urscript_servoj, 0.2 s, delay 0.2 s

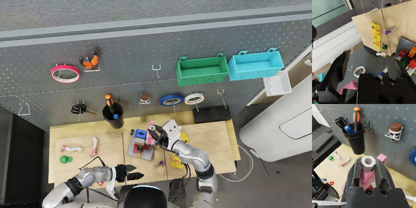R joints -47 -24 3 -23 80 70 -19, 319 19 353, 56 76 -34, 72 -64 -26, 22. L joints -11 82 -34 -32 80 -31 15, 165 67 207, 18 -84 -51, 43 53 -73, 68. Camera 75 -10 1257, 36 2 -93, 8 -100 1
servoj([-0.8120, -0.4171, 0.0604, -0.4031, 1.4041, 1.2254, -0.3267]) # right
rq_move(188) # right
servoj([-0.1935, 1.4269, -0.5948, -0.5537, 1.4005, -0.5386, 0.2532]) # left
rq_move(47) # left

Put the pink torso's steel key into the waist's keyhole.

servoj([-0.8514, -0.1714, 0.3663, -0.4958, 1.0648, 1.0870, -0.6628]) # right
rq_move(255) # right
rq_move(43) # left
